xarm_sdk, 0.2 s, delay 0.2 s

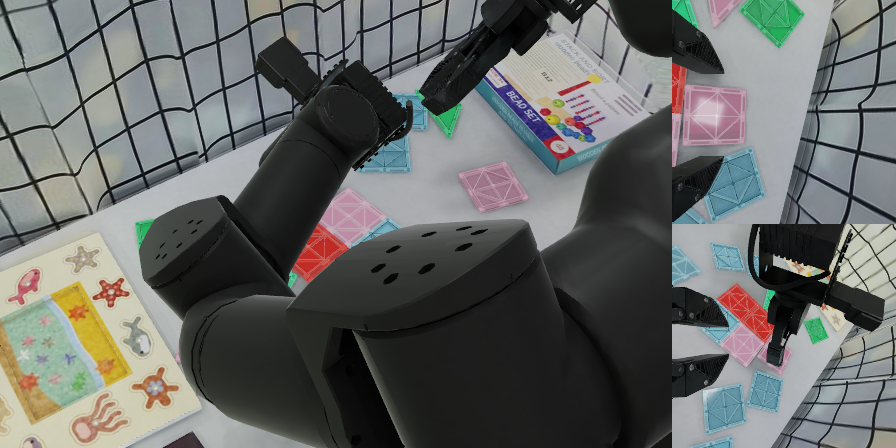R 471 -155 178, 18 66 -72, 78 -54 -30, 30. L 552 9 48, 48 13 -87, 27 -96 1, 87. Camera -108 381 872, 53 -36 -77, -56 -83 0
right.set_servo_cartesian([471.5, -154.7, 178.4, -157.5, -38.3, 41.0])
right.set_gripper_position(238)
left.set_servo_cartesian([552.1, 9.4, 47.6, 179.6, -30.0, 15.8])
left.set_gripper_position(681)

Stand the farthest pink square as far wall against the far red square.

right.set_servo_cartesian([472.1, -155.1, 178.5, -157.6, -38.3, 41.0])
right.set_gripper_position(237)
left.set_servo_cartesian([553.2, 9.7, 42.1, 179.8, -30.3, 15.5])
left.set_gripper_position(690)
